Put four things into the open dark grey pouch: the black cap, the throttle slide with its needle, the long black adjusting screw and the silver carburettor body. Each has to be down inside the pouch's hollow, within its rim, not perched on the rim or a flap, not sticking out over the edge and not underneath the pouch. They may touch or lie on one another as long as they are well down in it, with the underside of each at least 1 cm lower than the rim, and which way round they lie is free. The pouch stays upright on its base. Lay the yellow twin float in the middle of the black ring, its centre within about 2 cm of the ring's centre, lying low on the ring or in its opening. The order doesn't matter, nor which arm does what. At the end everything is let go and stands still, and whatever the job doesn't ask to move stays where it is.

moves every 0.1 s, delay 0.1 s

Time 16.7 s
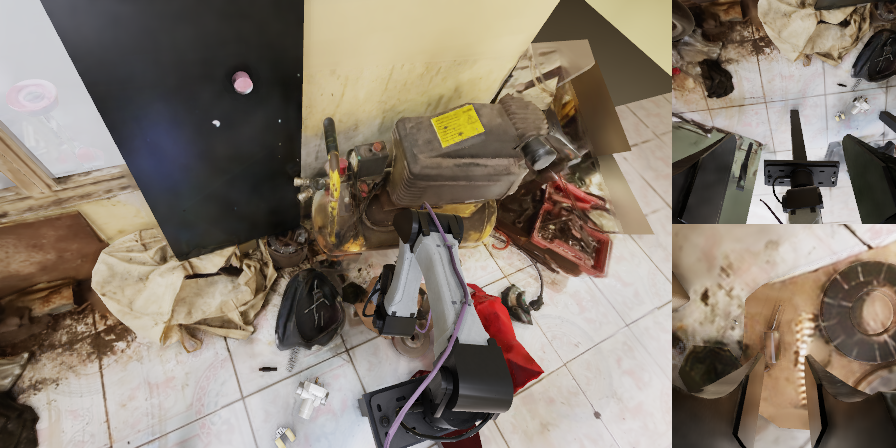C560 R578732327533571562589499454032 L421561288486588546596500529087

R498500498
R498500499
hold
hold
hold
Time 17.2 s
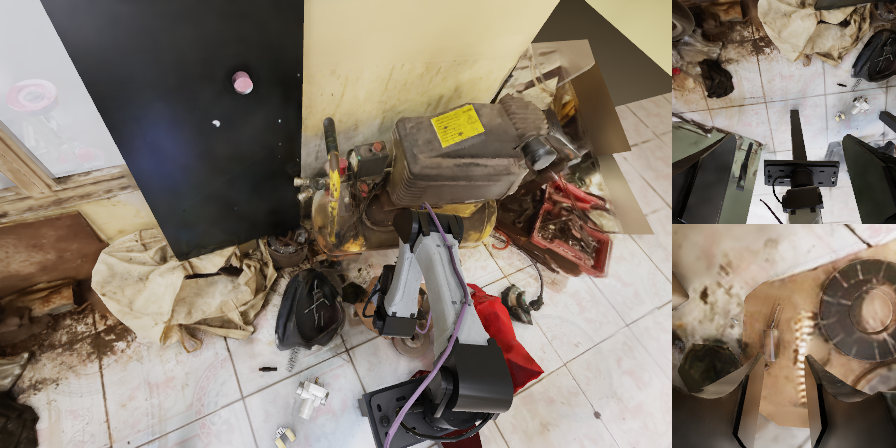C560 R578732327533571562589499454032 L421561288486588546596500529087

R498506500498498500500
R496512499497497500500
R494520505498495500500
R492528507498494500500
R491531503497493500500
R491531497495492501500
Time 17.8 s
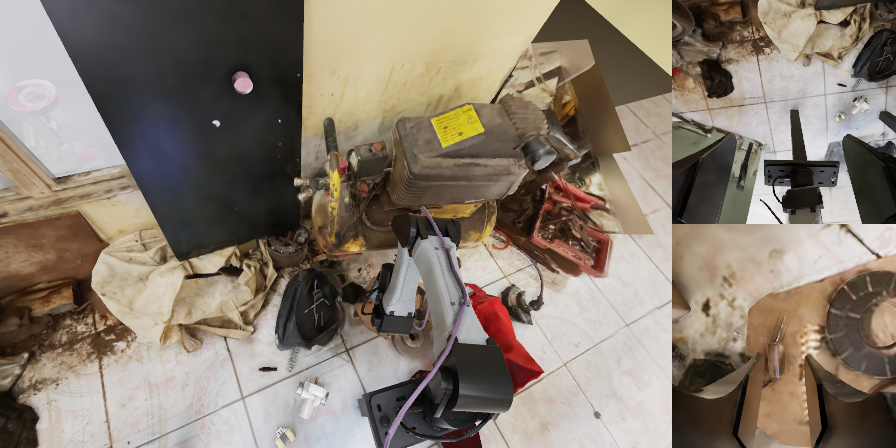C560 R578735331533569564589500454032 L421561288486588546596500529087

R491528494495493501500
R492525494495494500500
R494521493496495500500
R494518493496495500500
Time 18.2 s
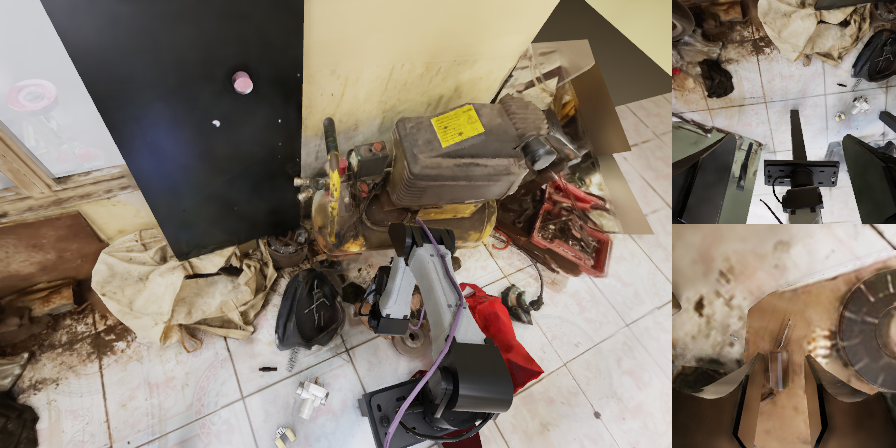C560 R578742331532569565590499456032 L421561288486588546596500529087

R494514492496495500500
R494510493496496501500
R494508494496496501500
R494508495496496501500
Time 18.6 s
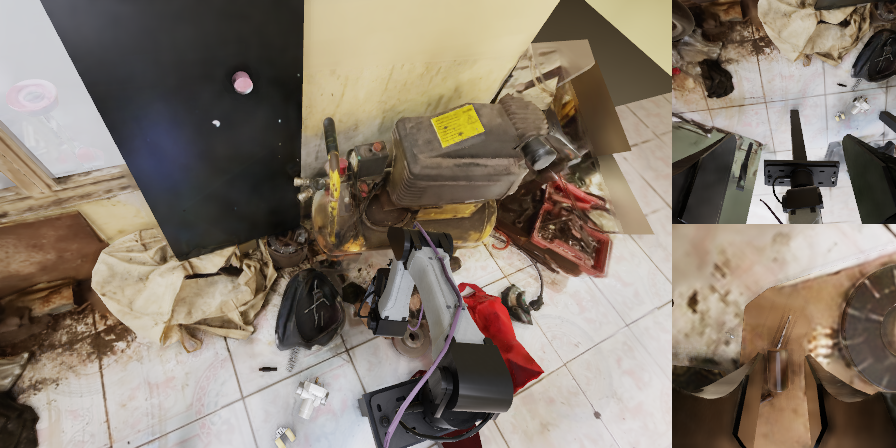C560 R577744331532570564590499457032 L421561288486588546596500529087

R494507495497496501500
R495507496497496500500
R495506496497497500500
R496505496498497500500
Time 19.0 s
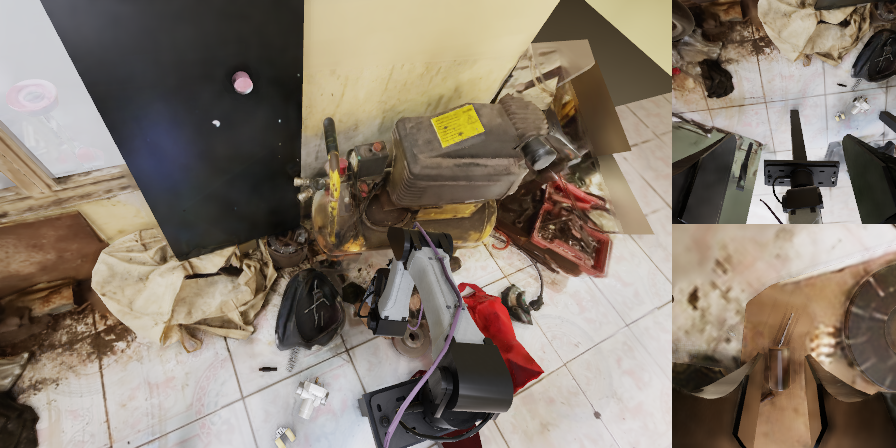C560 R577745330530571564591499458032 L421561288486588546596500529087

R497503497
R499502498
hold
hold
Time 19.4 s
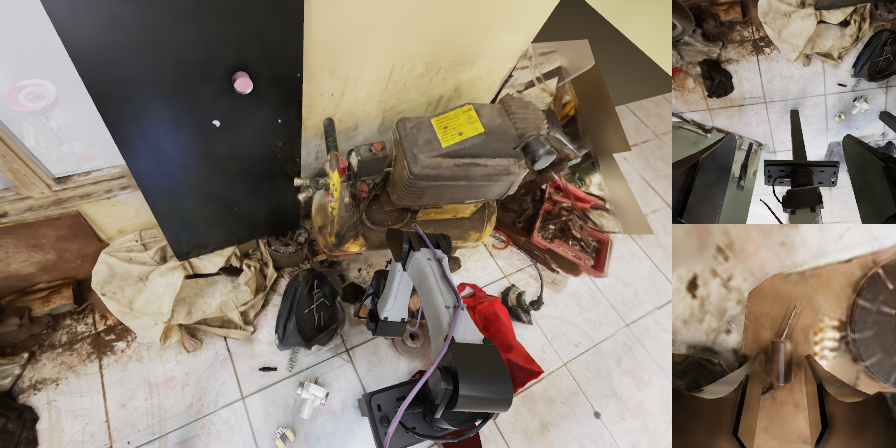C560 R576746329529572563592498460032 L421561288486588546596500529087

hold
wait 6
R500499501500500500468
R500500501500500500468
R500500501500500500483
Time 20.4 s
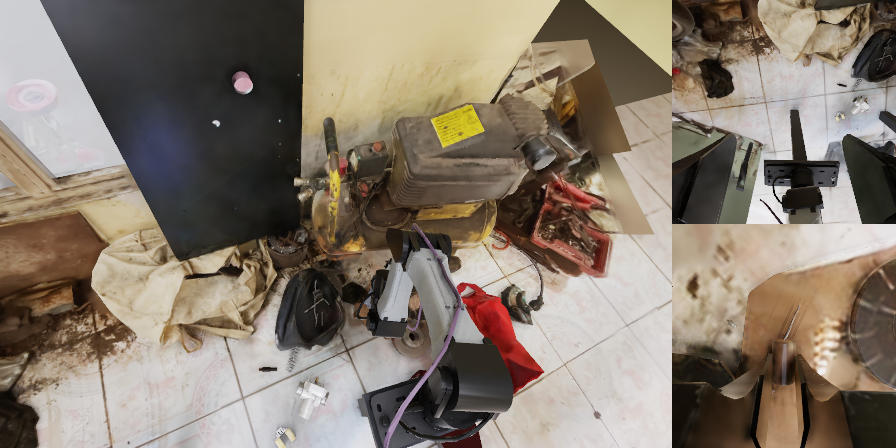C560 R576746329528572563592498461017 L421561288486588546596500529087

R500500500500500500483
R500500500500500500483
hold
R501484516504500500490
R501468533508500500490
R501458526507499499490
R500450520507498499490
R495452512506492498490
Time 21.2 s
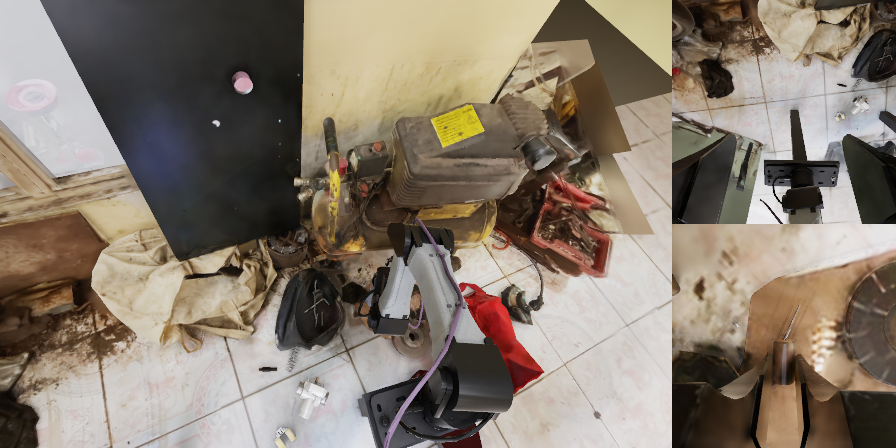C560 R576741330528572563592498461017 L421561288486588546596500529087

R490459505504487497490
R481467501502479495490
R474470501501472493490
R469473503500466491490
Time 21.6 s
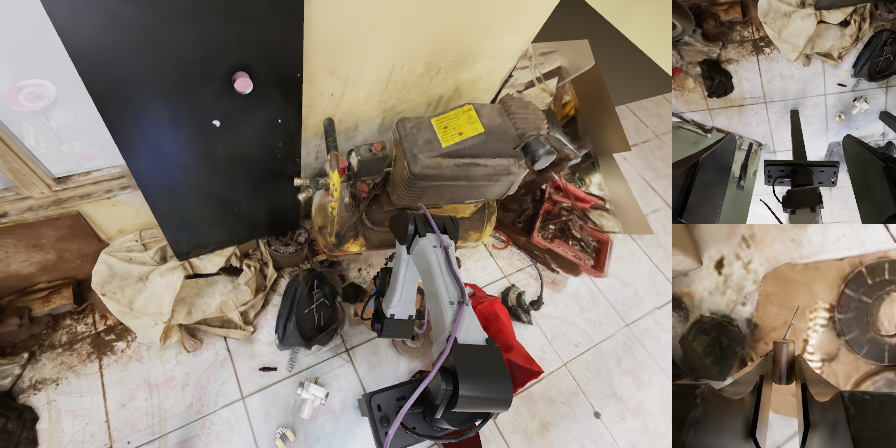C560 R573733324522575563596494474017 L421561288486588546596500529087

R467475503499463490490
R467477505499461489490
R467478506499461489490
R468479508499461489490
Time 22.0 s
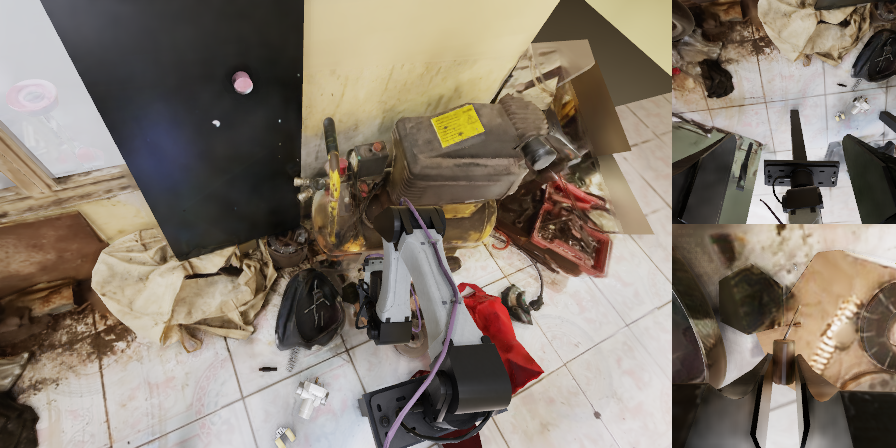C560 R563729320505578562598485511017 L421561288486588546596500529087

R468481507497461488490
R468483506496460488490
R468486504495460487490
R469489502495460488490
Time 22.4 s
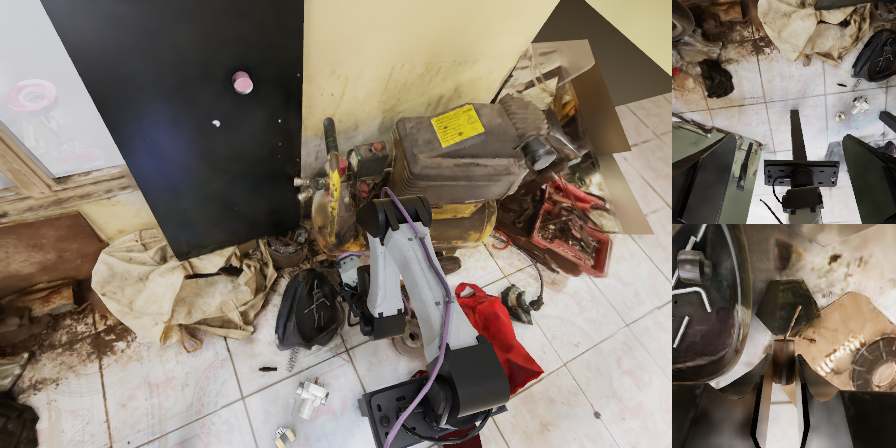C560 R552724322490580559584475549017 L421561288486588546596500529087

R469491500494460488490
R470493499494461489490
R469495500495461489490
R470497503496464491490
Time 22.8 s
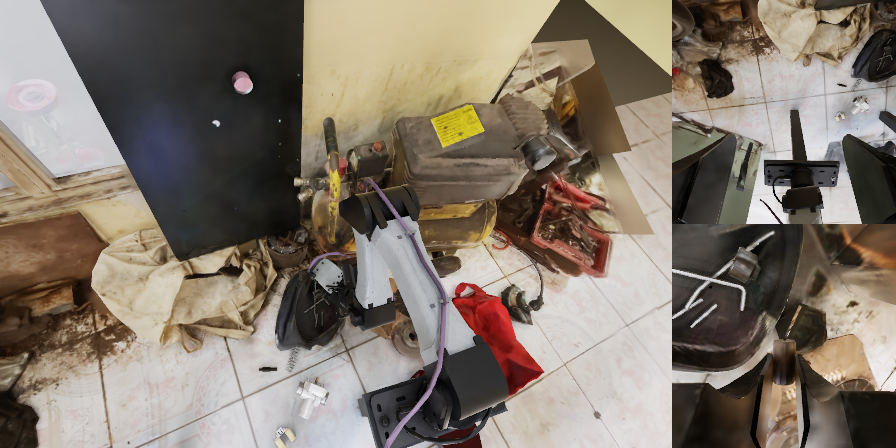C560 R542723322478585548555470578017 L421561288486588546596500529087

R471498506497466493490
R476503503496471494490
R479507499496474495490
R485516492494478496490
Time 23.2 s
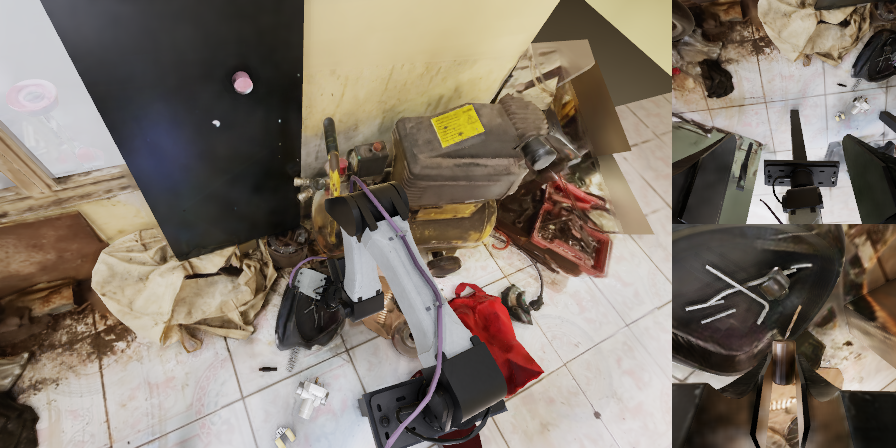C560 R534725322471588537525470592018 L421561288486588546596500529087

R490525485493481496490
R495531487494488497490
R498535485494492498490
R500531487495495499490
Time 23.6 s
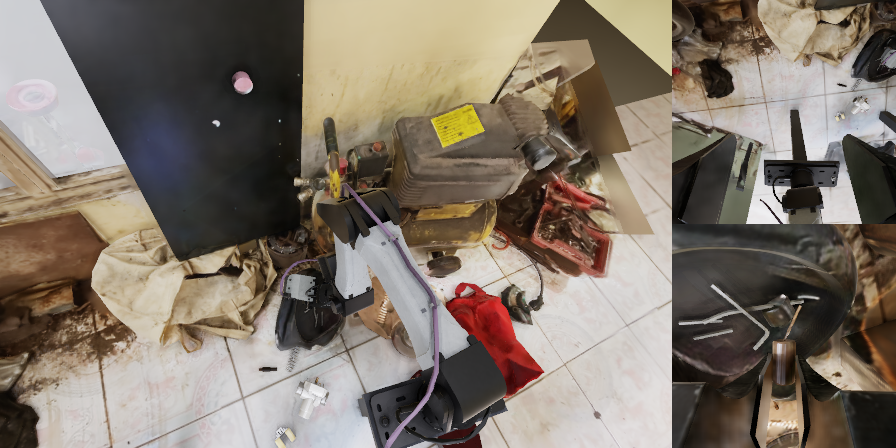C560 R530731324468589532508469595018 L421561288486588546596500529087

R500525491496497500490
R501519490496498500490
R502515489495499499490
R502510488495499499490
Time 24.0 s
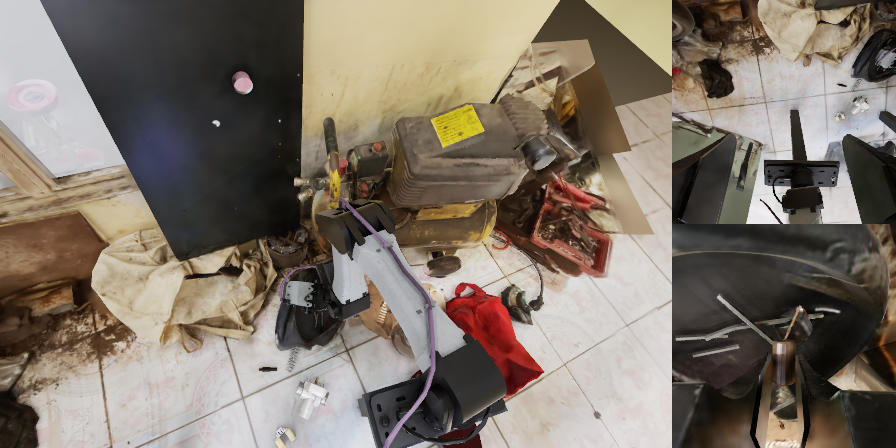C560 R529739323468590530506470595018 L421561288486588546596500529087

R502509488495499499490
R503508487495499499490
R504507485495499499490
R503505488496499499490
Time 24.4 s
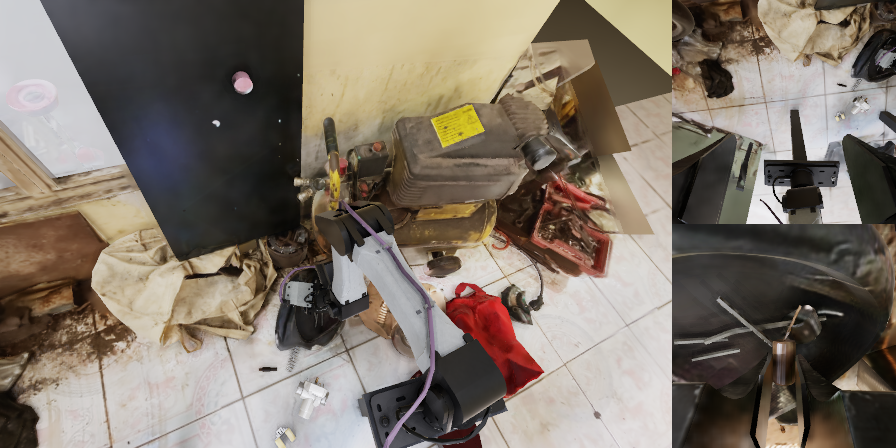C560 R529740323468590530506470595018 L421561288486588546596500529087

R502504490496499500490
R502503491496499500490
R501502493
R501501496
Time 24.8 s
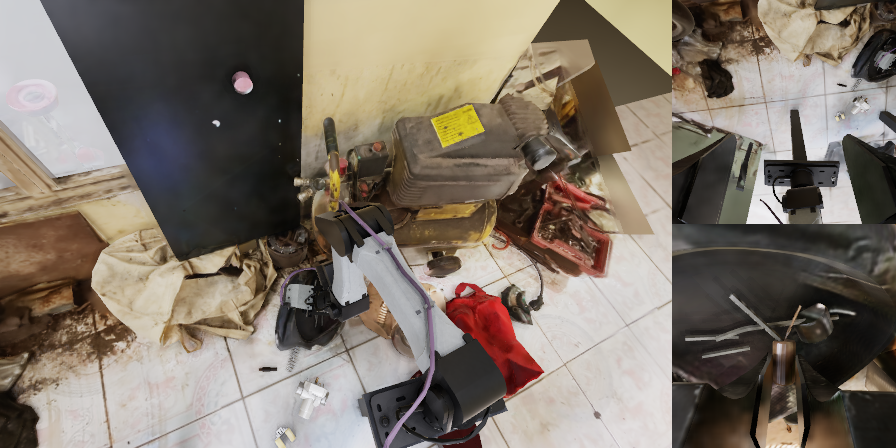C560 R530741321468591527505473596018 L421561288486588546596500529087

R501501498
hold
hold
hold
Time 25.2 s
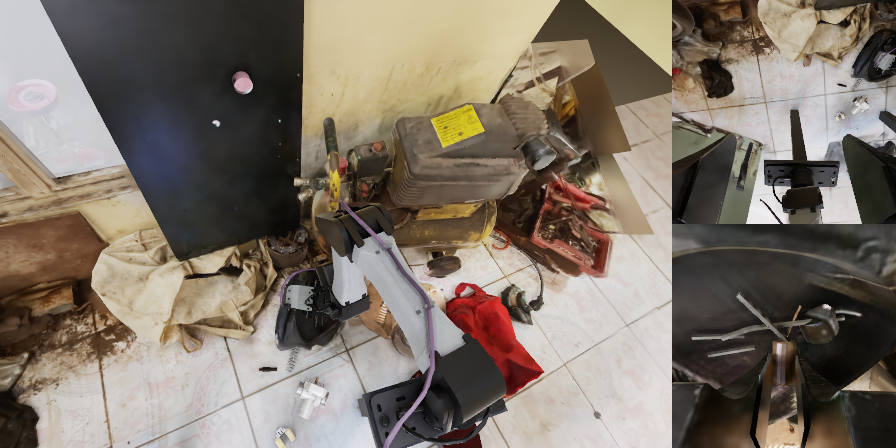C560 R530741320468591526505474597018 L421561288486588546596500529087

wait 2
R500500501500500500514
R500500501500500500513
R500499501500500500511
hold
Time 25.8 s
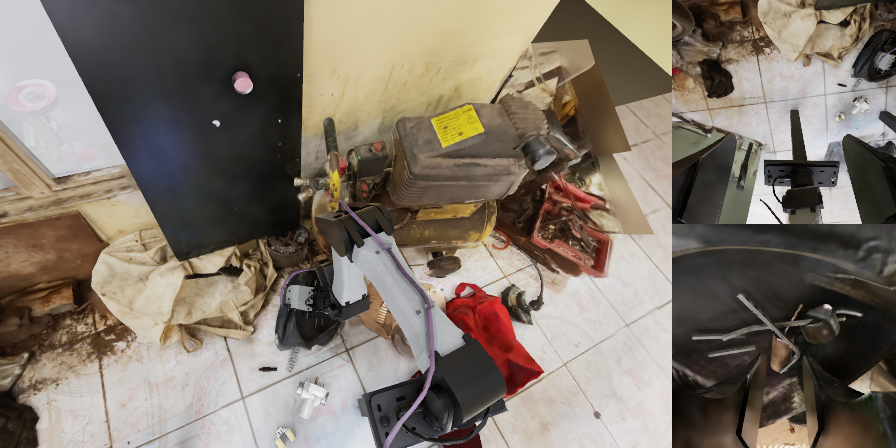C560 R530741320468591526505474597030 L421561288486588546596500529087

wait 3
R491484515504500502500
R484469529508500504500
R485459520507500504500
R487452513507500504500
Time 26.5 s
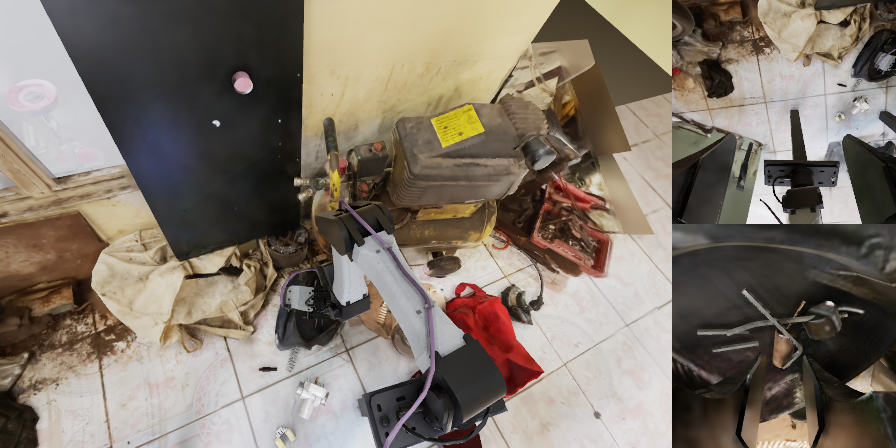C560 R530739320468591525504475597030 L421561288486588546596500529087

R485455500505501505500
R482462490503503506500
R478475468498504506500
R475484452494506506500
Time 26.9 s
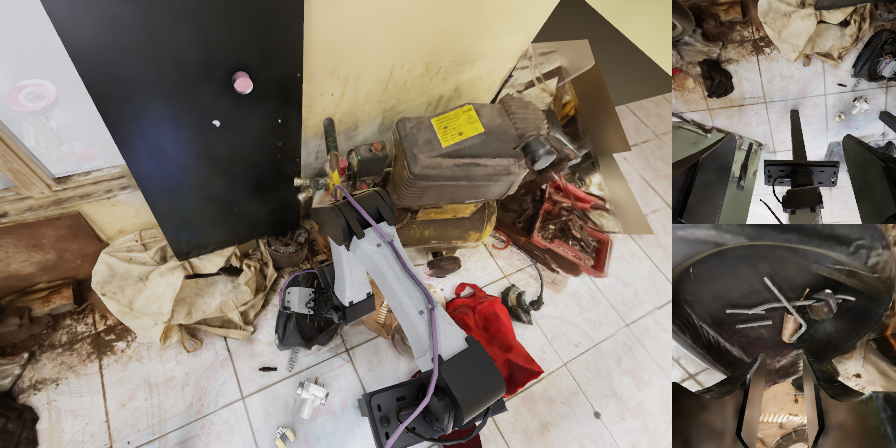C560 R529728313467592523503477597030 L421561288486588546596500529087

R461487448491505503500
R450488449489504499500
R445492457490504494500
R446495464491505489500
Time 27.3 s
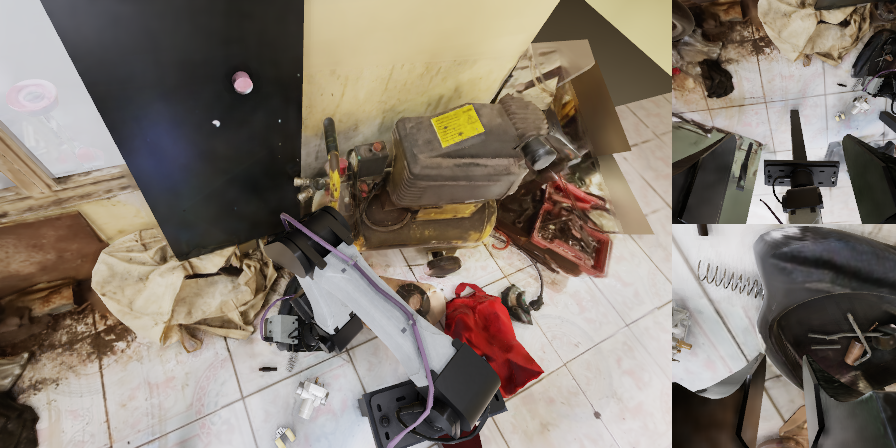C560 R517727292466594508496490599030 L421561288486588546596500529087

R449500474495507488500
R454501478497509487500
R476509478498509485500
R493515477499509483500
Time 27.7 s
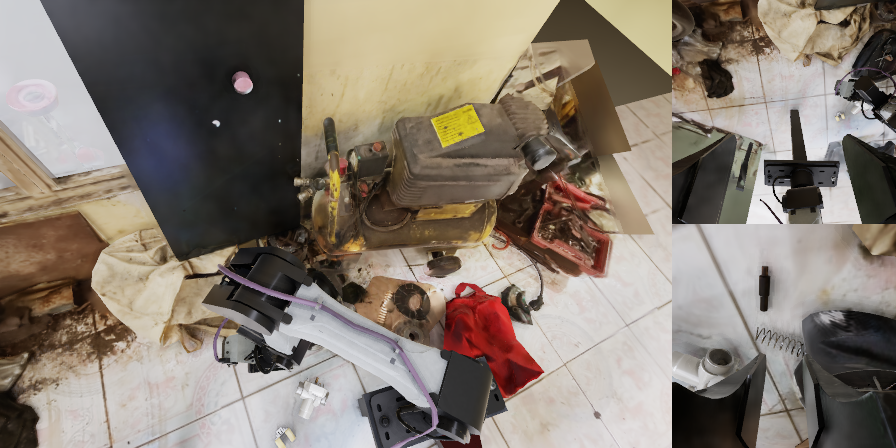C560 R498729281472596500491498600030 L421561288486588546596500529087

R498516485501508486500
R502518490502507489500
R510516496502506491500
R512513501503506493500
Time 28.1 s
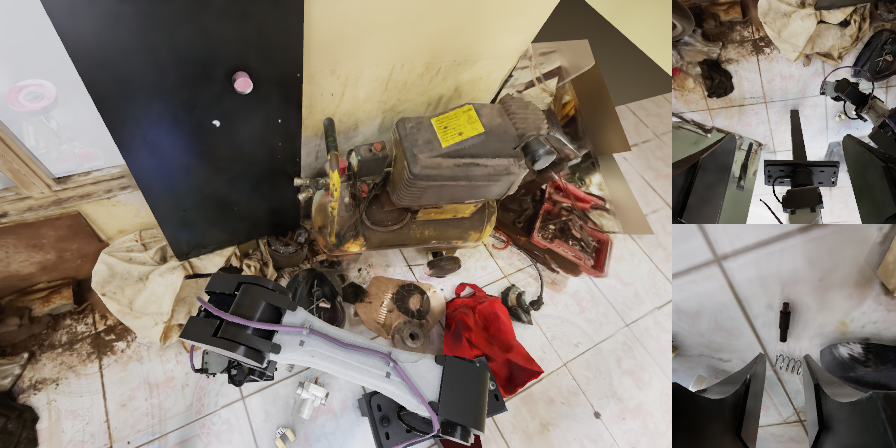C560 R491733276479598498493500600030 L421561288486588546596500529087

R511508503503505495500
R509505503503504496500
R506503504503504497500
R505503504503504497500
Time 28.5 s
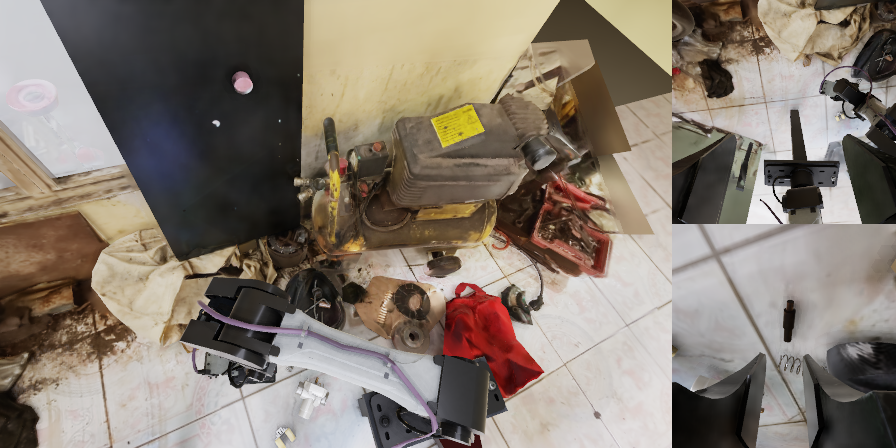C560 R493735275482598498494501600030 L421561288486588546596500529087

R505503504503504497500
R506503504503504497500
R506502503503503497500
R505501502502502498500
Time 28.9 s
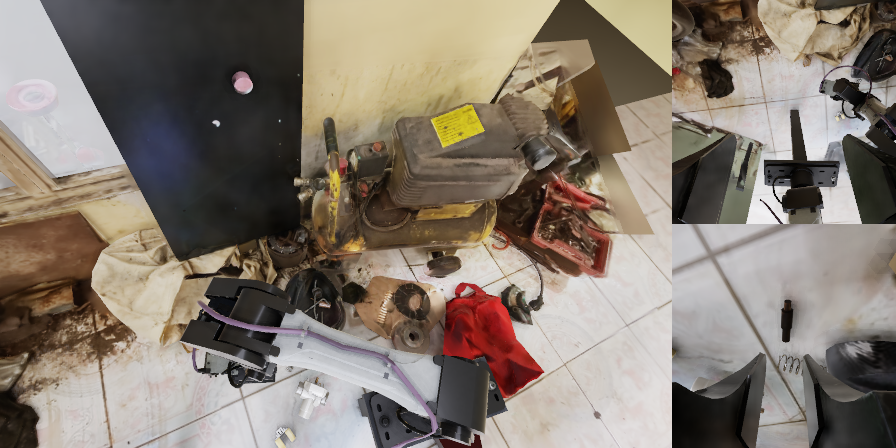C560 R493736276483599499496500600030 L421561288486588546596500529087

R502500502
hold
hold
hold
